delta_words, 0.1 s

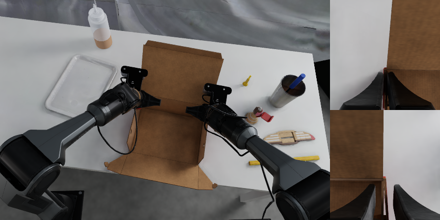R 183 753 336, 9 88 46, 98 0 -18, 20. L -55 745 383, 9 88 46, 98 -1 -18, 5. Camera 851, 4 91 41, 100 -5 0

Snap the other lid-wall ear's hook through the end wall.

R up 5 near 2 tipaway 0 open 1 L right 0 close 5
